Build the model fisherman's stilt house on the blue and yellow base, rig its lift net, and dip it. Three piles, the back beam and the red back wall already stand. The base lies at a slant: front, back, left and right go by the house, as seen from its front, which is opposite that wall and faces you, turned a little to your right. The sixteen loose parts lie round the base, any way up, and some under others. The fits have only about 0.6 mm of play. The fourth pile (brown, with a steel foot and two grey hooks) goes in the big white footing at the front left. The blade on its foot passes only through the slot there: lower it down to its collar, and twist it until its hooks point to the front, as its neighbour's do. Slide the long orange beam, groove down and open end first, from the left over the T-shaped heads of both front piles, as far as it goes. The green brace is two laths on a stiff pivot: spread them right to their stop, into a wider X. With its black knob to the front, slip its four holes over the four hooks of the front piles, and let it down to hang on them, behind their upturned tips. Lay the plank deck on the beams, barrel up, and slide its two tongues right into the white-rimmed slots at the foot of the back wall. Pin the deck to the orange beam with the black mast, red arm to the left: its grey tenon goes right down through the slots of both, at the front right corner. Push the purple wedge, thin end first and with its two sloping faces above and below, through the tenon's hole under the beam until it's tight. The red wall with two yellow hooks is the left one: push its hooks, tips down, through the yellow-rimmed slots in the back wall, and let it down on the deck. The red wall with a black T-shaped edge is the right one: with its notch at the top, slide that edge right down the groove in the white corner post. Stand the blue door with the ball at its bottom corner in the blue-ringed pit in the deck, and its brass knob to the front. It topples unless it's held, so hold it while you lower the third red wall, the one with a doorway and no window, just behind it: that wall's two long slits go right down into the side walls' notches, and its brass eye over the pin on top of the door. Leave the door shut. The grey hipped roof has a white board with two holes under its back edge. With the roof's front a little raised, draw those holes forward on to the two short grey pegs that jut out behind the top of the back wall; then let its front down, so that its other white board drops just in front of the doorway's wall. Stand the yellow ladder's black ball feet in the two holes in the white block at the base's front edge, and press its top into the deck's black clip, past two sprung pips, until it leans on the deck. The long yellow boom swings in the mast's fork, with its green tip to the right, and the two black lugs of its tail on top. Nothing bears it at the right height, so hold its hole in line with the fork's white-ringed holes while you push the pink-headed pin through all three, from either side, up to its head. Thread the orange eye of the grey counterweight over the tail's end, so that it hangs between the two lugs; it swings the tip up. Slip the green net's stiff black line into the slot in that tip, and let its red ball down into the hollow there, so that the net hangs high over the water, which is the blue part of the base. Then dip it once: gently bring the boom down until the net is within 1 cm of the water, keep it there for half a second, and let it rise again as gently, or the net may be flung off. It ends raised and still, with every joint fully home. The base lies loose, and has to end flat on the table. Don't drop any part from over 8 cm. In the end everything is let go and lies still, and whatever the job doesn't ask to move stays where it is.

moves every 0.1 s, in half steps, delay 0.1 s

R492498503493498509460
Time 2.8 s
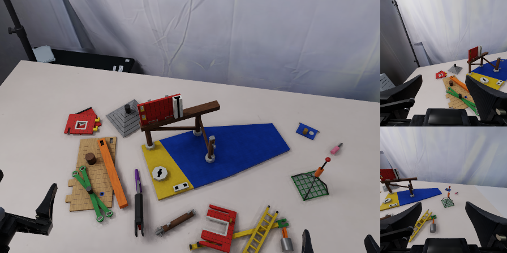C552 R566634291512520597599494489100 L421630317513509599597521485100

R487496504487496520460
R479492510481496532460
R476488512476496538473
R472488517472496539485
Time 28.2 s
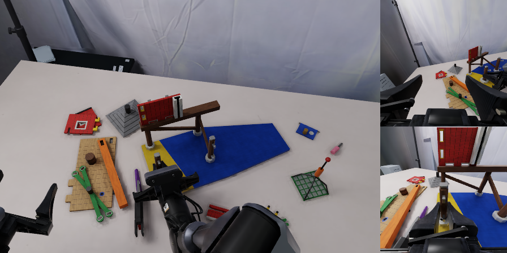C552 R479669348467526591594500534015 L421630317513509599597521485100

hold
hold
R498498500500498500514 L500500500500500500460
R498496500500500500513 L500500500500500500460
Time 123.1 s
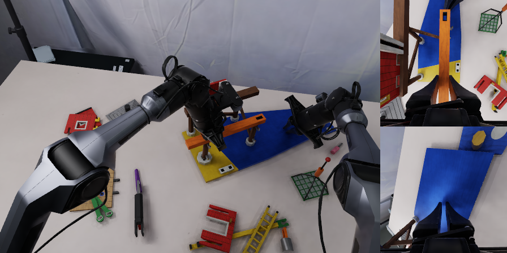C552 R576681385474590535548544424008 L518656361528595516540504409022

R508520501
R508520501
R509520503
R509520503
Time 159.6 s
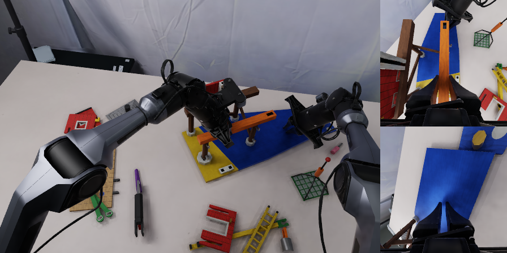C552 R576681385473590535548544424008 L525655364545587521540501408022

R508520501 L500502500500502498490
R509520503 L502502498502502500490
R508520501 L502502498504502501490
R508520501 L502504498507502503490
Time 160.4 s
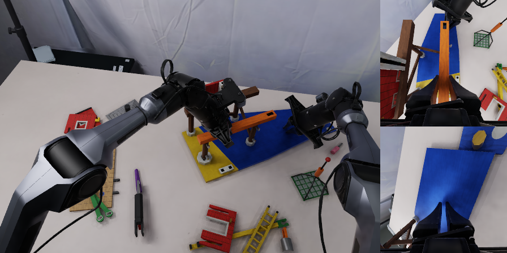C552 R576681385473590535548544424008 L526655364545587521539501408022

R508518501 L500494500498502498490
R508520501 L502494498502502500490
R508520501 L502498498506502501490
R509520503 L502500498507502503490
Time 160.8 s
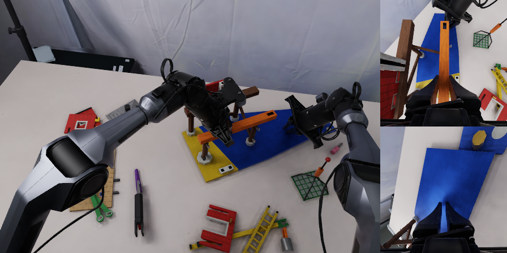C552 R576681385473590535548544424008 L526655365546587520539500408022

R509520503 L498500500504500501490
R508518501 L496502503500500500490
R508520501
R508520501
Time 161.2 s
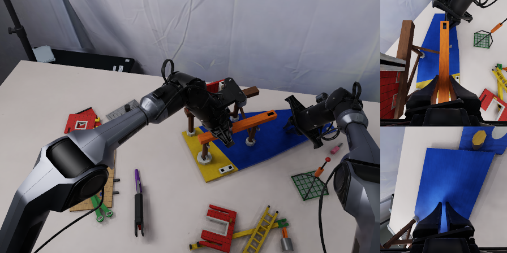C552 R576681385473590535548544424008 L526655365545587521539501408022

R508520501
R509518503
R508520501
R508520501
R508520501
R509518503
R509518503
R508520501
R508522501
R508520501
R508518501
R508520501 L500498498502500500490
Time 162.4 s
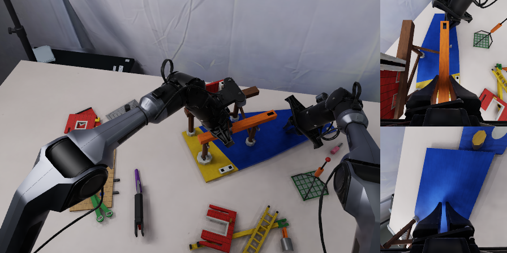C552 R576681385473590535548544424008 L526655365546587520539501408022

R509520503 L501496494506502499490
R508518501 L501500496504500497490
R508518501 L500504498500500498490
R508520501 L500504500496500499490
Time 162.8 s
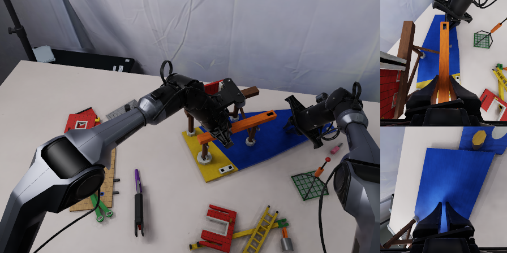C552 R576681385473590535548544424008 L526655364546586522539502408022

R509520503 L500504502493500497490
R509518503 L502500502498500498490
R508518501 L503498504502502502490
R508520501 L502496502
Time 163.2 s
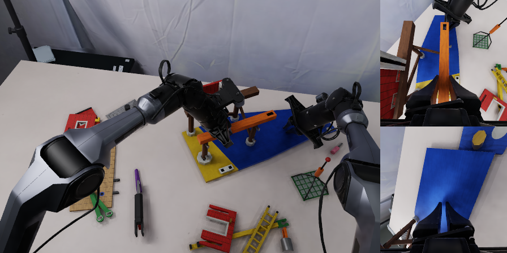C552 R576681385473590535548544424008 L526655365547586521539500408022

R508520501 L502496502505500503490
R508520501 L502496502500500502490
R508520501 L502496500498498500490
R508520501 L504496497496498499490
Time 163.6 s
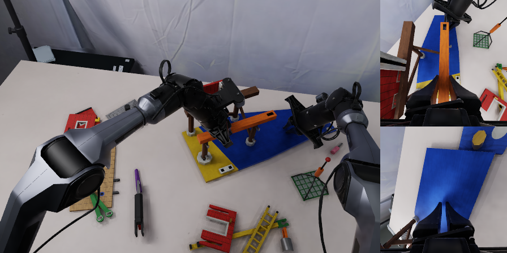C552 R576681385473590535548544424008 L526655365547586521539501408022

R509520503 L505498495494498499490
R508520501 L505500495498500500490
R508518501 L507502493502500502490
R508520501 L506504497
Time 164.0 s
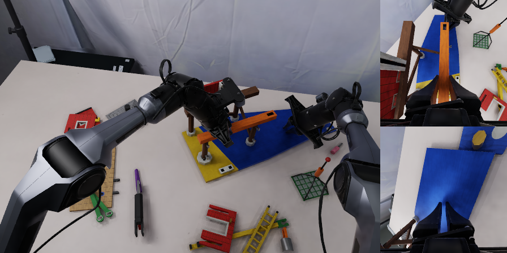C552 R576681385473590535548544424008 L526655365547586521539501408022

R508520501 L504508499504500501490
R509518503 L502504502500500500490
R508520501 L500500502
R508520501
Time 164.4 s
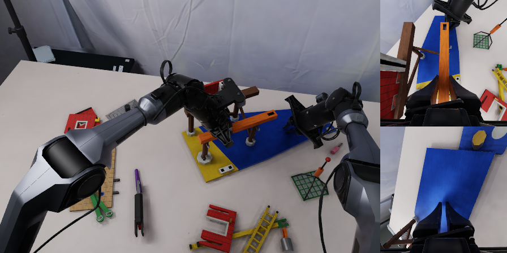C552 R576681385473590535548544424008 L526655365547586521539502408022

R508520501
R508518501
R508520501
R508520501
R508518501
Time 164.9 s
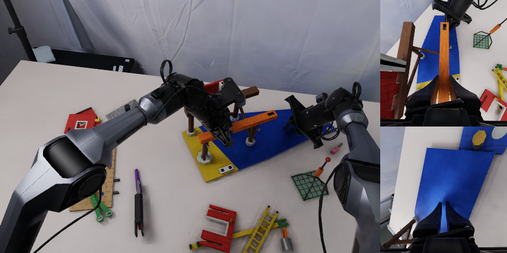C552 R576681385473590535548544424008 L526655365547586521539501408022

R508520501
R509520503
R509520503
R508518501
R508520501
R508520501
R508518501
R509518503 L499496496502500498490
R509520503 L501494494505500495490
R508520501 L499496496503500495490
R508520501 L498496500499498496490
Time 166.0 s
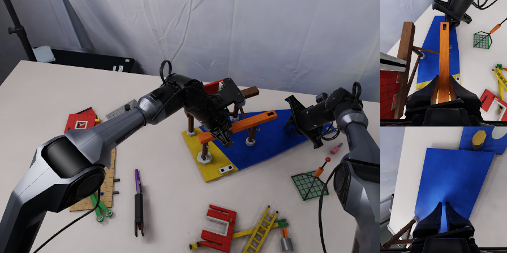C552 R576681385473590535548544424008 L526655365547585521539502408022

R508520501 L498498502495500497490
R508520501 L500502500495500495490
R508520501 L502502500497500496490
R508520501 L504504497502500500490
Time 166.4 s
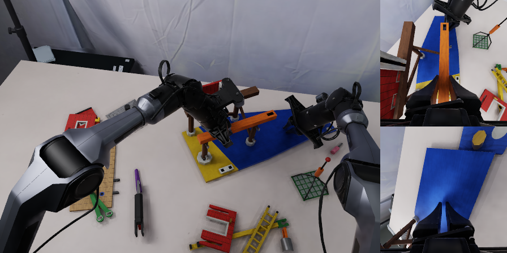C552 R576681385473590535548544424008 L526655365548585521539500408022

R508520501 L504504497504500501490
R509518503 L506504497506500501490
R508518501 L502502500502500500490
R508518501 L500500502498498498490
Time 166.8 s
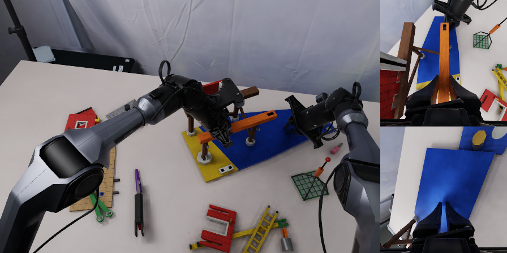C552 R576681385473590535548544424008 L526655365548585522539502408022

R508520501 L502496502495498497490
R509520503 L502492500495500497490
R508520501 L504492499
R508520501 L506492497502500498490
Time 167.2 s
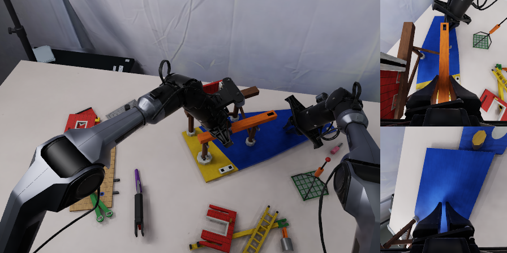C552 R576681385473590535548544424008 L526655365548585521539501408022

R508520501 L504496497504498499490
R508520501 L506500497506500499490
R508520501 L504500499504498499490
R508520501 L500500502500498498490
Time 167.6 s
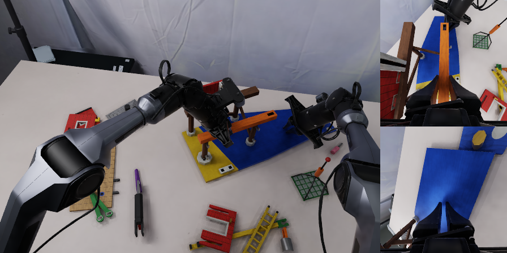C552 R576681385473590535548544424008 L526655365548585521539501408022

R508520501
R508520501
R508520501
R508518501
R509518503
R508520501
R508520501
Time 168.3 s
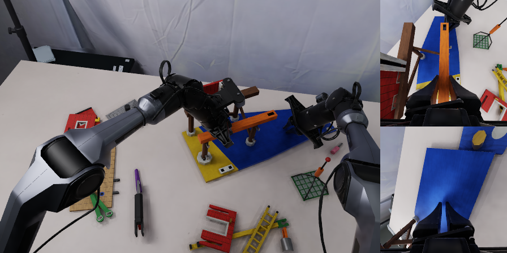C552 R576681385473590535548544424008 L526655365548585521539502408022

R508520501
R509518503
R509518503
R508518501
R508522501
R508520501
R508520501
R508520501 L504498499
R509518503 L508498499
R508518501 L508498499
R508520501 L506498499
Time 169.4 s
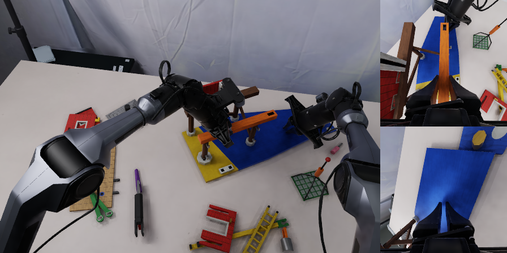C552 R576681385473590535548544424008 L526655365548585521539501408022

R508520501 L506498499
R508518501 L506498499
R508518501 L506498499
R509520503 L506498499
R509520503 L506498499
R508518501 L504498499
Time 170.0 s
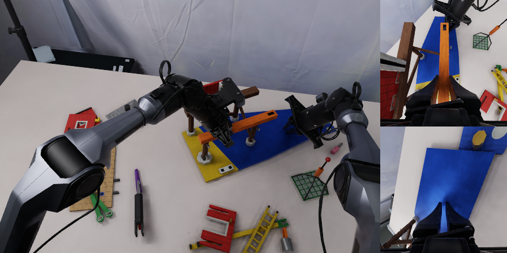C552 R576681385473590535548544424008 L526655365548585521539501408022

R508520501
R508520501
R508520501
R508520501
R508520501
R509518503 L498500500
R508520501 L494500501
R508518501 L496500501
R509518503
R509520503
R508520501
R508520501
R508520501
R508518501
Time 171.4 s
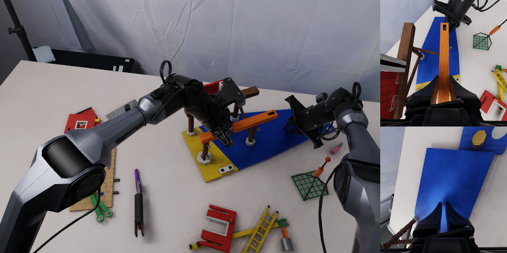C552 R576681385473590535548544424008 L527655365548585521539501408022

R508520501
R509518503
R508520501
R508520501
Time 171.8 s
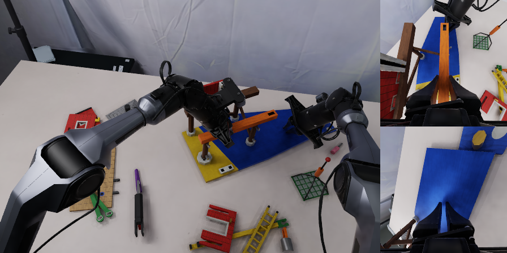C552 R576681385473590535548544424008 L526655365548585522539501408022

R508520501
R508518501
R508520501 L496500501500498498514
R508520501 L494498503500498498511
R509518503 L496498503500500498508
R508520501 L498492502
R510488500 L485468492
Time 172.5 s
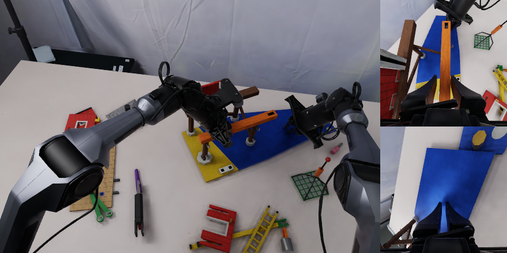C552 R576681385473590535548544424008 L526656365548585522540500409031

R512458500 L471448485
R511428490501502494500 L449424476500498500500
R509396482505500491500 L432412471500496498500
R513400492508500488500 L449438476
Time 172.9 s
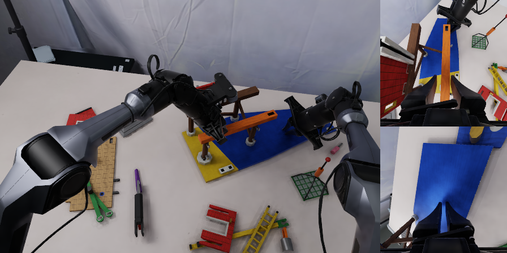C552 R574681382472591531547541422008 L520649364549584522541500409031

R520406513516502489500 L473466484
R527410530523504490500 L492490489
R530414534525504490500 L498500490
R530414534525504490500 L498498490
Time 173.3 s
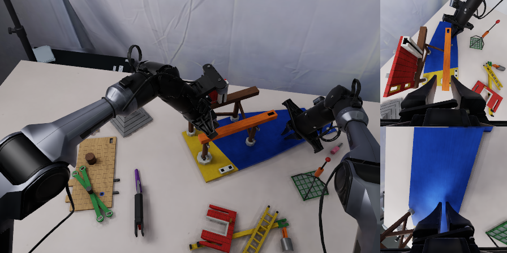C552 R573679378472593525549536421008 L515642362549584524543500410031

R530414536525504490500 L501496492
R526424532523504492500 L501496494
R520448525517504495500 L501496496
R517472515510502496500 L502494498
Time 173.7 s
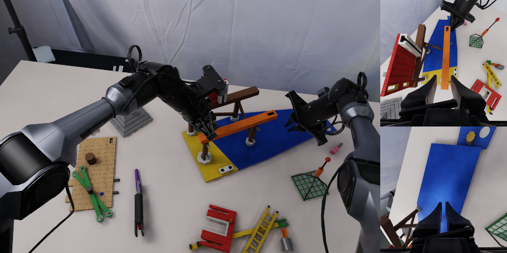C552 R574671381475591532550541423008 L515643361549585522542499409031

R511490506 L502494500
R504500501 L502496500
R500504498 L502496500
R500504498
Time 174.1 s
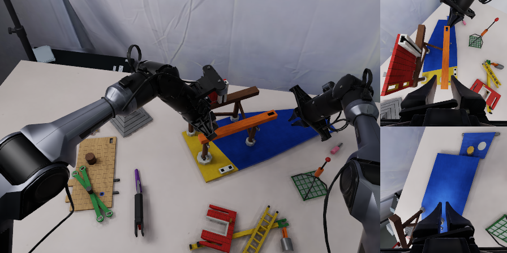C552 R576668383476590535550543424008 L515643361549584522542500409031

R500504498
R500504498
R500504498
R498504498
R498504498
R500504498
hold
R503460479505500495532 L462476490500492500500
R506418461510500488532 L424452480500488500500
R506398450514500486519 L407448479500484500500
R508396452515502483500 L404458485500482498500
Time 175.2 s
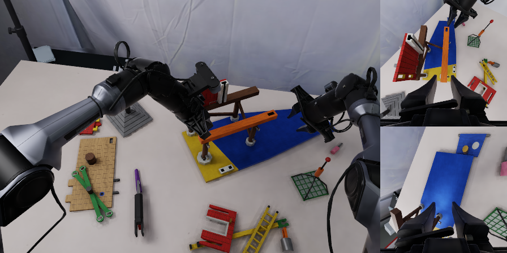C552 R576662378478591536551542425038 L509636359549584524544500410031

R506410452516502485500 L411474486498482500500
R504444465511502490500 L436492490496486501500
R502448461511500490500 L438494492498484500500
R502446453512500488500 L429494489498482500500
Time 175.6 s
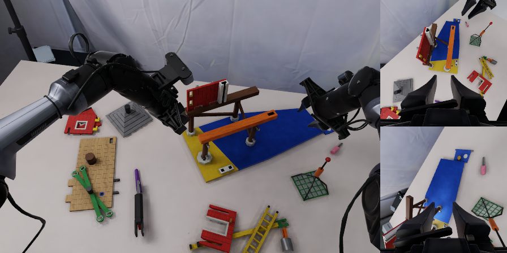C552 R577649372485590542554543428039 L497630357548583528550500414031

R503438443513500484500 L417490487498480498500
R501448459512500488500 L436492494500484498500
R501452455514500486500 L434494493500482498500
R499454443514500486500 L429498489500480498500
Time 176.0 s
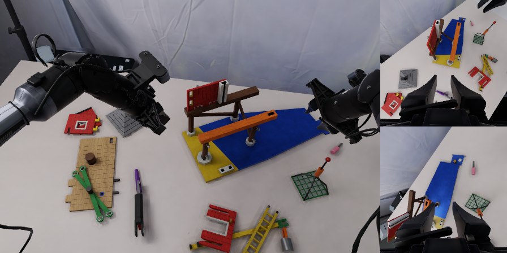C552 R578641364490588546557543430039 L486626354546583532557500418031

R499450431515498483500 L419498487500478498500
R498458452514498486500 L438500492500482498500
R498464450516498485500 L436502492500480498500
R498468440517498483500 L429504489499478496500
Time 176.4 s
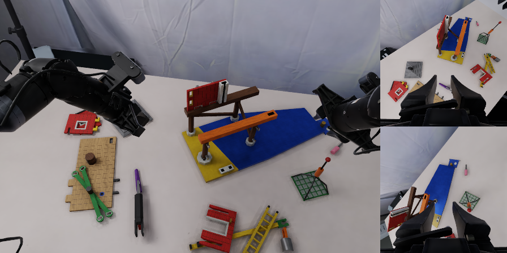C552 R578633353498585552561542433039 L474624351543582537565500424031

R498466425521496478500 L416504485499474496500
R497470446517496483500 L438506490499480496500
R498476450517496481500 L437508488502478498500
R499482443519494481500 L429510485502474498500
